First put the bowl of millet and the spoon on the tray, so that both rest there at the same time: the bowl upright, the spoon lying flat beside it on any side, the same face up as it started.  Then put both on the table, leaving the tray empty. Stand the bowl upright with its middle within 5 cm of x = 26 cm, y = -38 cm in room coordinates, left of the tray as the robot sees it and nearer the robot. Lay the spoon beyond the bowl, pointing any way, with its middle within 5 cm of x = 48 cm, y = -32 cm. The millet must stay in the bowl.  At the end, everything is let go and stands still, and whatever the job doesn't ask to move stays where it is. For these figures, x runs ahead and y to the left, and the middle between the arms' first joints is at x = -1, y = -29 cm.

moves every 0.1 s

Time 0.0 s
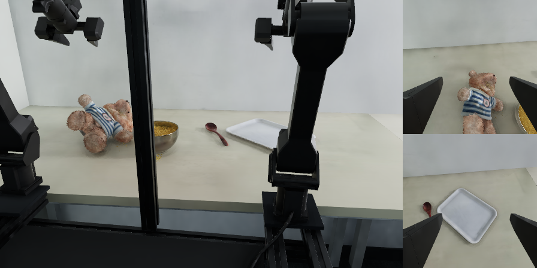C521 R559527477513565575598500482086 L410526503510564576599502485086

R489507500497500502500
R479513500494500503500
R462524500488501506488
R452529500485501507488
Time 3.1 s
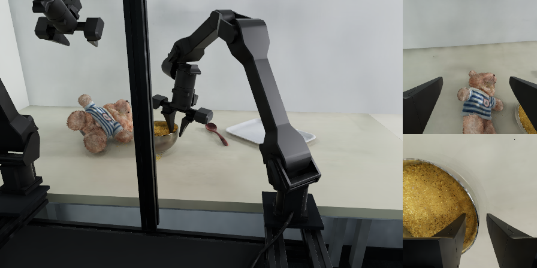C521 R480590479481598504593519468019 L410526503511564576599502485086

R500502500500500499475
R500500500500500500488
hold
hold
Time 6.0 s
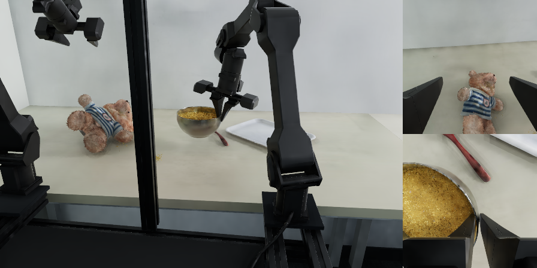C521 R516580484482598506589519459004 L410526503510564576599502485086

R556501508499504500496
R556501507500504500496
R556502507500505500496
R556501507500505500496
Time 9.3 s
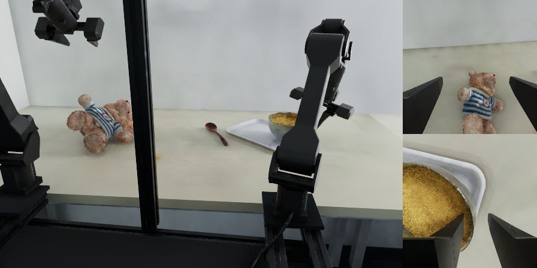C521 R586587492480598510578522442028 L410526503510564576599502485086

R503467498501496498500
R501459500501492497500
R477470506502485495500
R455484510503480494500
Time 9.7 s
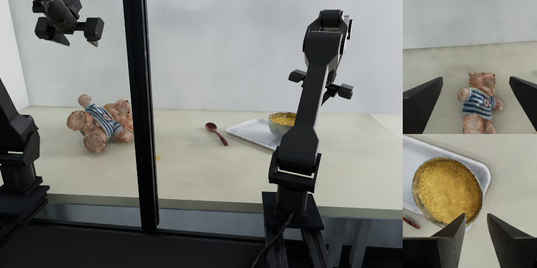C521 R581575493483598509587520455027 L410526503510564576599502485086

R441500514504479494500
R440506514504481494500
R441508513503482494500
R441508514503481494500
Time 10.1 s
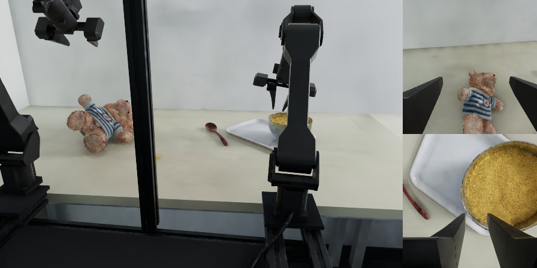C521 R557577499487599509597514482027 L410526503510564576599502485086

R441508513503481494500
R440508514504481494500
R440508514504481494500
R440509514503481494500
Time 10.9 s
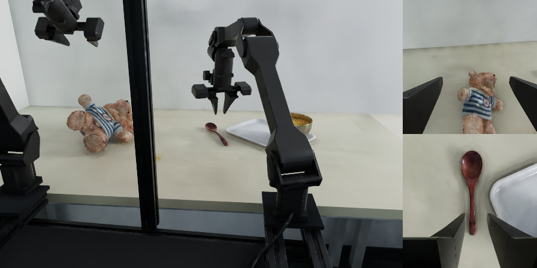C521 R514583509495599513595501530027 L410526503510564576599502485086

R490502504501497498500
R498500503
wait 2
R502499501
R502499501
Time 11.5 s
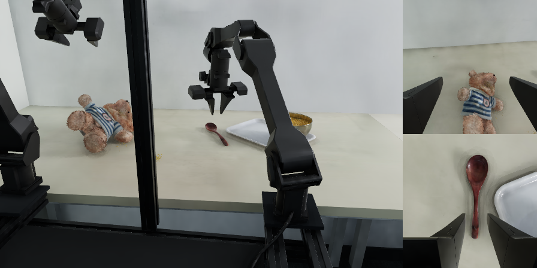C521 R512584510496599513595500532027 L410526503510564576599502485086

hold
hold
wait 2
R500509502499500500500
R500519504497500500500
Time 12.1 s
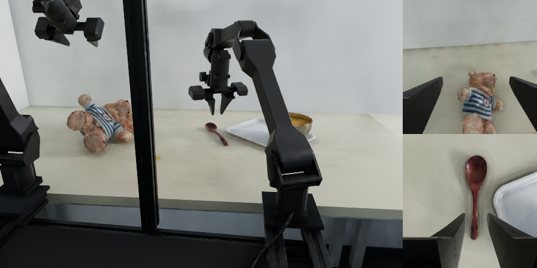C521 R512584510496599514595499532027 L410526503510564576599502485086

R500530505496500500500
R500535506496500500500
R500532503496500499500
R499526501
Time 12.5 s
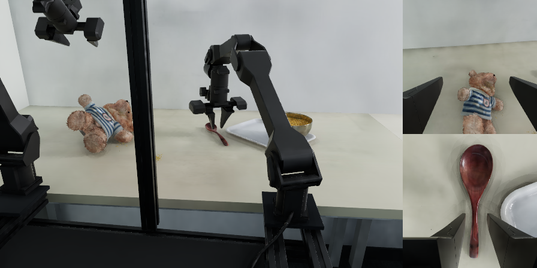C521 R513598512497600508595500531027 L410526503510564576599502485086

R500517500
R500514500
R500507500499500500495
R500503499499500500495
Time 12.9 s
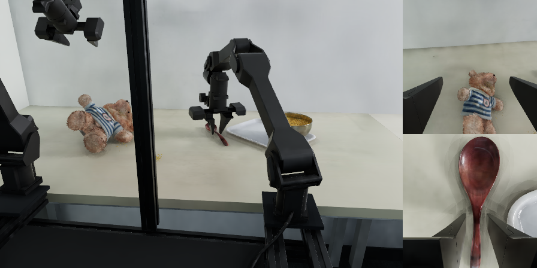C521 R512602512497600507595501532022 L410526503510564576599502485086

R500500500500500500492
R500500500500500500492
R500500499500500500492
R500500499500500501495
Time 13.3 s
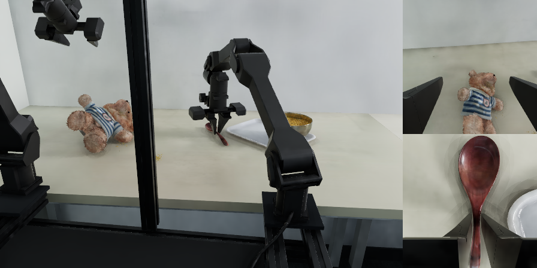C521 R512602512497600507595501532010 L410526503510564576599502485086

R500501499499500500495
R500500500500500500495
R500500501500500500495
R500501499500500500495
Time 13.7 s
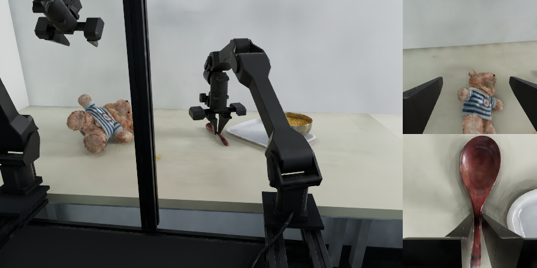C521 R512602512497600507595501532008 L410526503510564576599502485086

R500500500500500500495
R500491500501500500506
R500482501
R500477500
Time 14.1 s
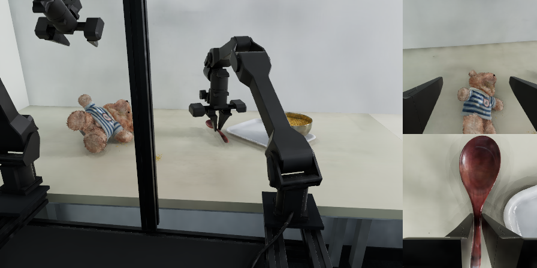C521 R512598512497600508595501532008 L410526503510564576599502485086

R500476501502500501500
R500487501
R501496500
hold
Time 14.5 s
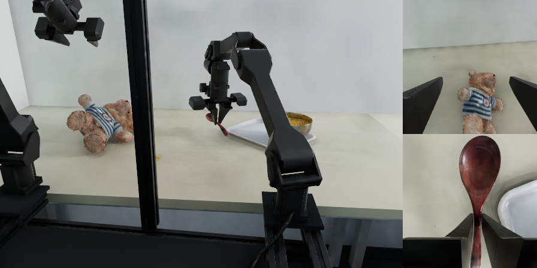C521 R513594512496600509595500532008 L410526503510564576599502485086

hold
hold
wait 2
R509499498500497497500
R519499496501495494500
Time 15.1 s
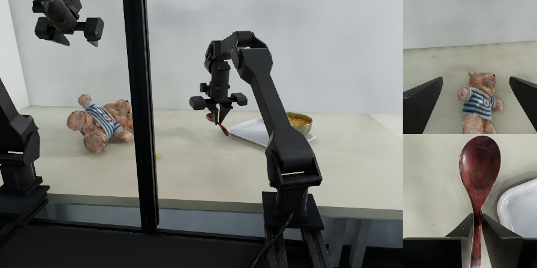C521 R514593511498600509594499534008 L410526503510564576599502485086

R534499493502491490500
R544499492503488487500
R551499491503486486500
R553499490503486485500
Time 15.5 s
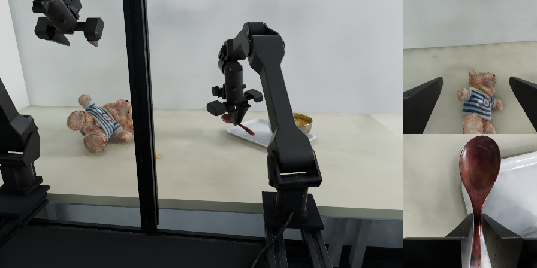C521 R532593508512598514585483549008 L410526503510564576599502485086

R542506491503488487500
R533514493502491490500
R517517496501495495500
R507518498
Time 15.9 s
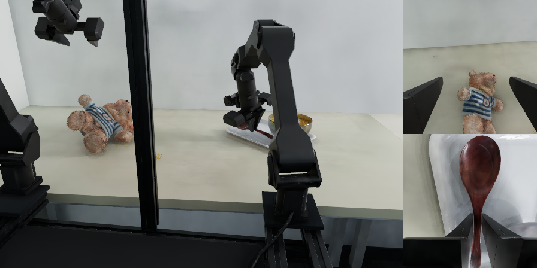C521 R543597506521596518577473558008 L410526503510564576599502485086

R501514500
R501512500
R501506500
R500502500
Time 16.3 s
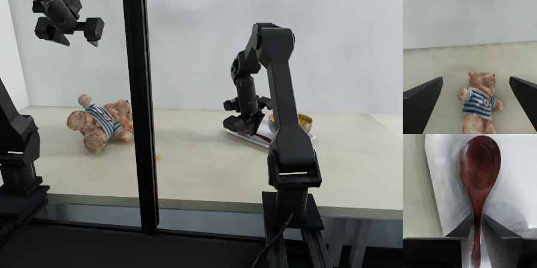C521 R543601506521596518577472558008 L410526503510564576599502485086

hold
hold
R500501499499501500515
R500500499500501500515
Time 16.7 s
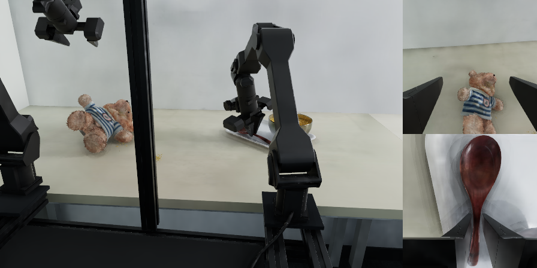C521 R543601505521596518577473558019 L410526503510564576599502485086

R499492498500500500510
R497484497
R498471499499502500500
R499464499498505501500
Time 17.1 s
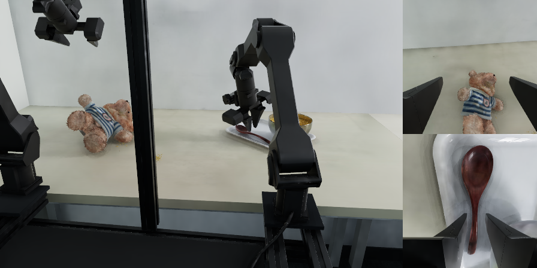C521 R542593505521596517578473557023 L410526503510564576599502485086

R506454497498508501500
R511449492497509501500
R524460485496513502500
R533475479495516503500
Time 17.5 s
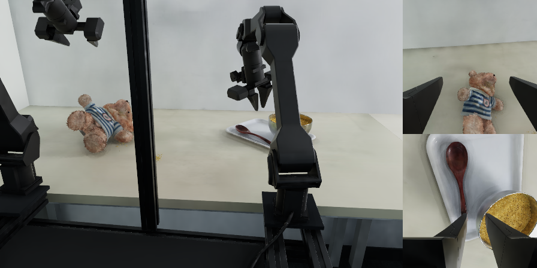C521 R549576501521597509586477546023 L410526503510564576599502485086

R530490481496513503500
R521494487497508502500
R508498493499504501500
R503499498
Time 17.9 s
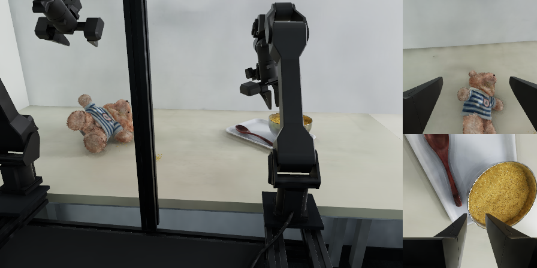C521 R556574496520598503591481537023 L410526503510564576599502485086

hold
hold
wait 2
R501512500500499499500
R502525499
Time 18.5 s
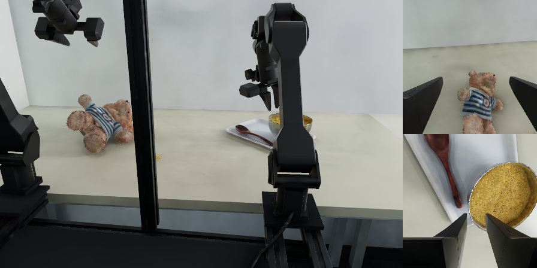C521 R556577496520598504591480537023 L410526503510564576599502485086

R501533498
R501533499
R500525500
R500518500
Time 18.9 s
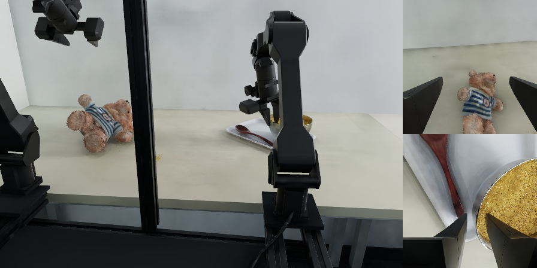C521 R556588496520598504591480537023 L410526503510564576599502485086

R500508500500500500477
R500502499500500500477
R500500499499500500491
R500500500500500500495
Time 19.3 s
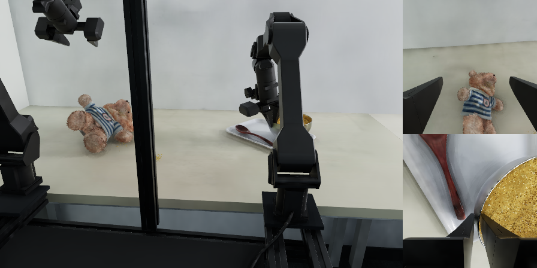C521 R556590496520598503591480537006 L410526503510564576599502485086

R500500500500500500495
R500500499500500500495
R500490500
R500479500
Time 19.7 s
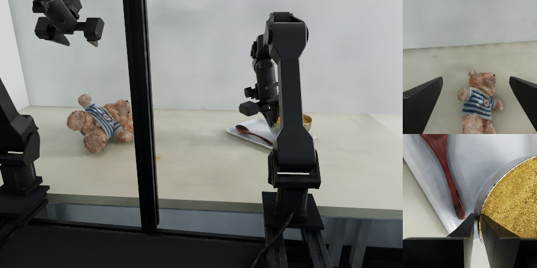C521 R556588496519598503591481538006 L410526503510564576599502485086

R500472502
R501470500
R501481502
R500492501
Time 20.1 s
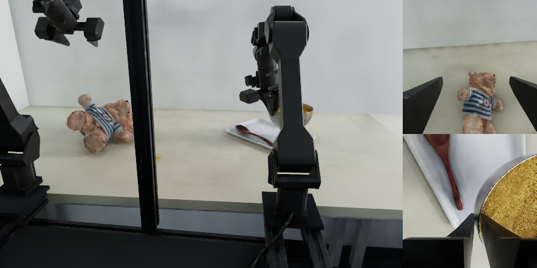C521 R556580496519598503591481538006 L410526503510564576599502485086

hold
hold
R501498501
R501498501
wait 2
R493499496
R485500491
R472501484
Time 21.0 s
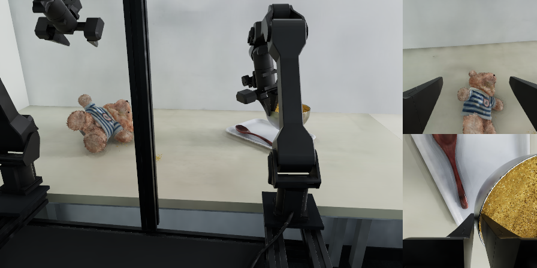C521 R552580493520598503590481538006 L410526503510564576599502485086

R465501479
R457500475
R453500473
R452501471
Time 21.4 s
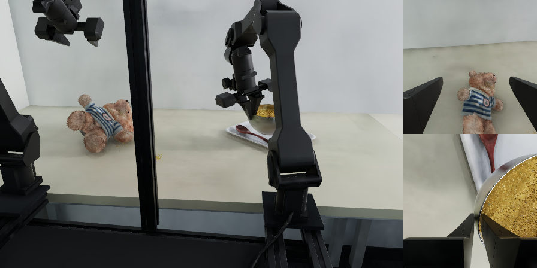C521 R535579484520598503590480538006 L410526503510564576599502485086

R452501471
R452501471
R452501471
R452501471
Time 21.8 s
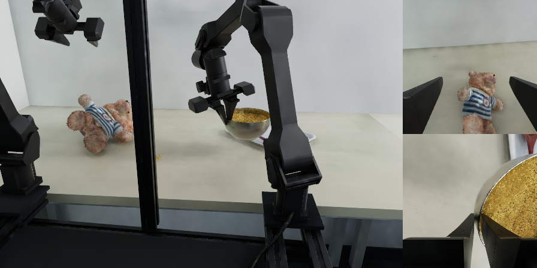C521 R516579472521598504590479538006 L410526503510564576599502485086

R452501471
R453500471
R452500471
R457504474
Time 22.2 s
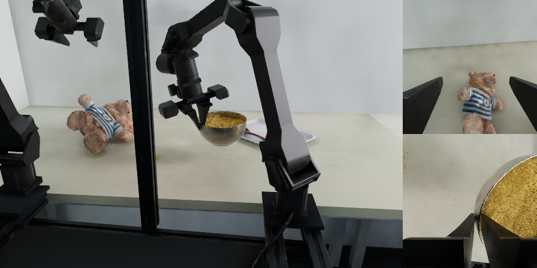C521 R497579462522597505590478538006 L410526503510564576599502485086

R463507478
R477516486
R486523491
R496524495
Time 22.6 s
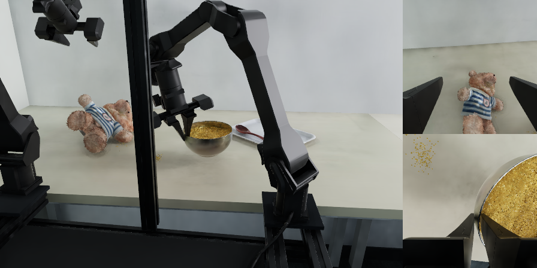C521 R488586456522597505590478538006 L410526503510564576599502485086

R499520499
R500514500
R500511500
R501506499
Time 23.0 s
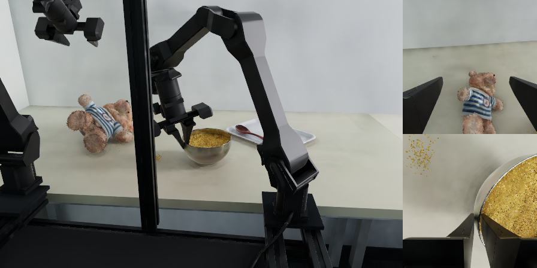C521 R488591456522597505590478537006 L410526503510564576599502485086

R501503499
hold
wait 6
R498500498500500500522
R496499498500500500522
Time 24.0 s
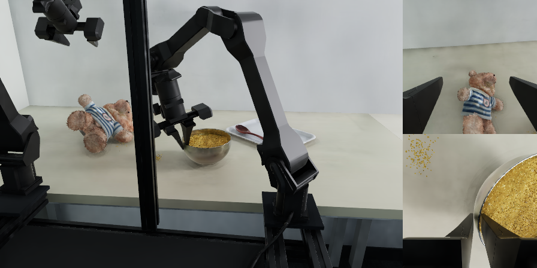C521 R488591456522597506590477537018 L410526503510564576599502485086

R495488498500500500519
R495479498
R496467500501498502500
R499461500502497503500
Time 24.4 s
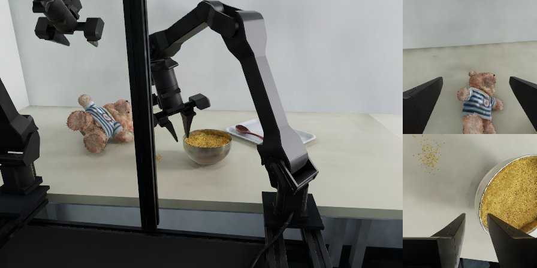C521 R486582456522597506590478538027 L410526503510564576599502485086

R518470515503496506500
R535483529504494508500
R546498538504493508500
R546505539504493508500
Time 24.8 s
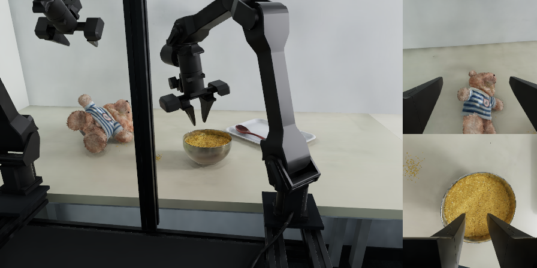C521 R500576467511599512589485544027 L410526503510564576599502485086

R548508539504494508500
R547507539504494508500
R547506539504494507500
R547505539504493507500
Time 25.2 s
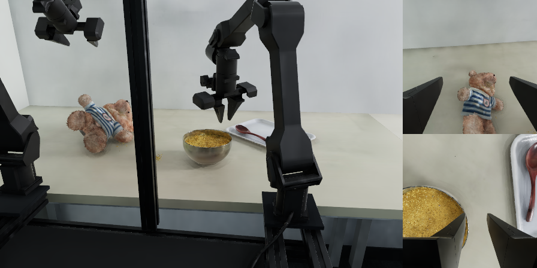C521 R519580482499599517586492550027 L410526503510564576599502485086

R547504540504493508500
R547504540504494508500
R544502537504494507500
R541502535504494507500
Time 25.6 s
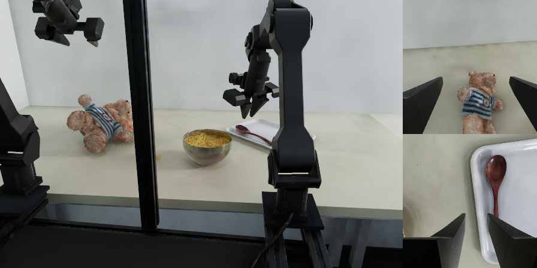C521 R537582497486597521583499556027 L410526503510564576599502485086

R529502526503496505500
R520502518502497503500
R508500508
R502500503
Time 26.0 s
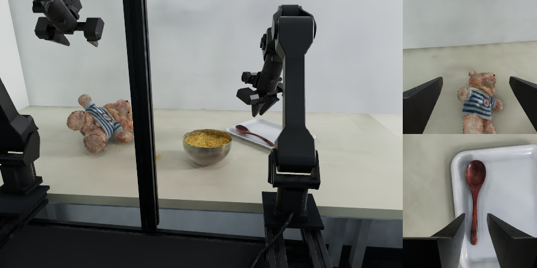C521 R545583503482596522581502559027 L410526503510564576599502485086

hold
hold
hold
hold
R499508503
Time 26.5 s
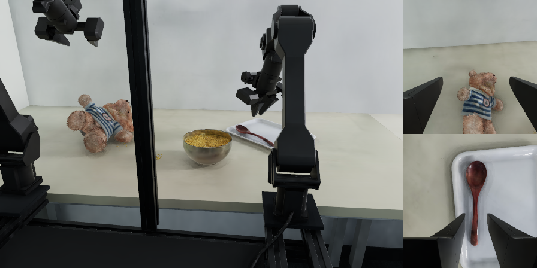C521 R544583503481596522580502559027 L410526503510564576599502485086

R498517506500501501500
R497529507499502501500
R496535508
R496531505
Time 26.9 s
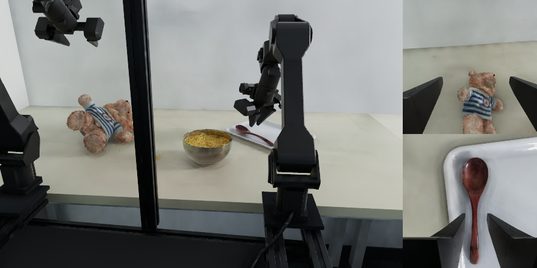C521 R543594506481596522581503558027 L410526503510564576599502485086

R498526502
R500518500
R500513500
R500506500500501500495
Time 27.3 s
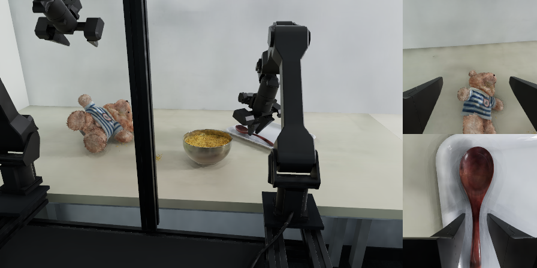C521 R543601506481596522582503558026 L410526503510564576599502485086

R500502500500501500495
R500501499500500500492
R500501500500500500492
R500501500500500500492
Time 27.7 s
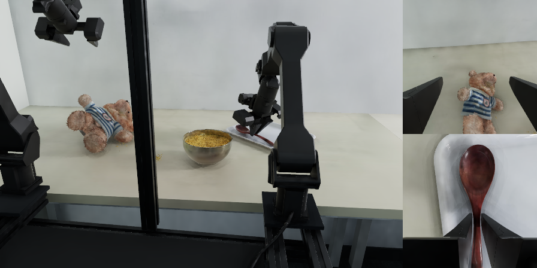C521 R543601506481596522582503557010 L410526503510564576599502485086

R500499500500500500495
R500500499500500500495
R499500500500500500495
R500500500500500500495
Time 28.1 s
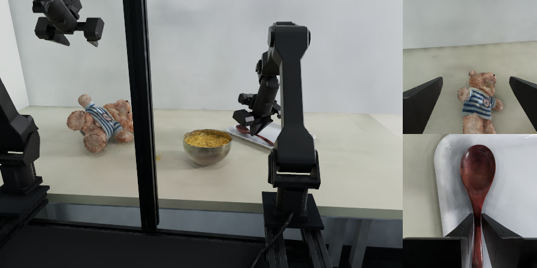C521 R543601506481596522582503557008 L410526503510564576599502485086

R500500500500500500495
R500500500500500500495
R500492500500500500506
R500483500
R500477501
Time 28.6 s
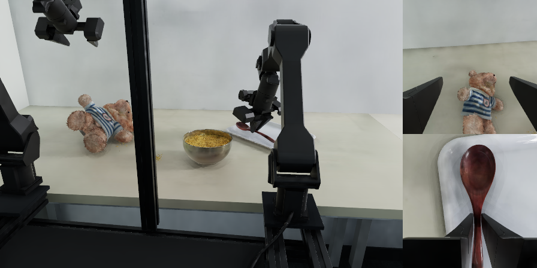C521 R543597506481596522582503557008 L410526503510564576599502485086

R500476501
R500487500
R500495500
hold
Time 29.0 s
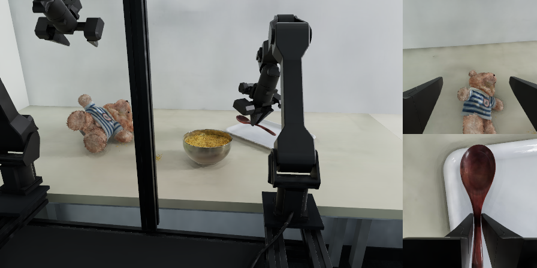C521 R543592507481596523582503557008 L410526503510564576599502485086

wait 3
R489500502
R478501504
R460499508
R450499511
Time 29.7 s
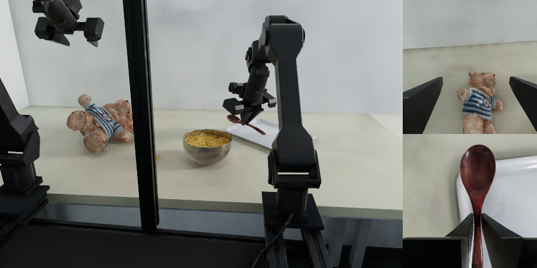C521 R532592509482596523582502557008 L410526503510564576599502485086

R443499512
R441500512
R441500512
R441500512
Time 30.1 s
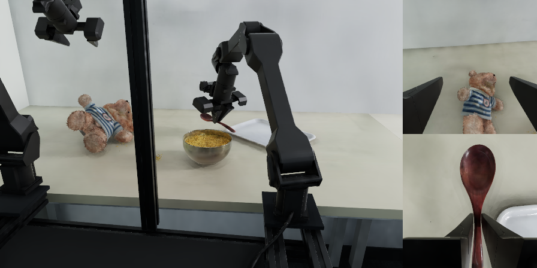C521 R509593514482596523582501558008 L410526503510564576599502485086

R448503511
R456508510
R475517505
R489521502
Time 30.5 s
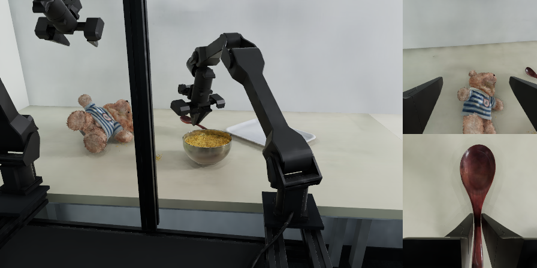C521 R493596517482596522582502558008 L410526503510564576599502485086

R499518500
R500513500
R500506501
hold
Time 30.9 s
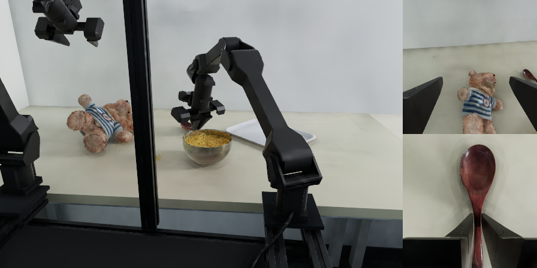C521 R494602517483596523582501557008 L410526503510564576599502485086

hold
hold
hold
R501499499500500500516
R501499500500500500516
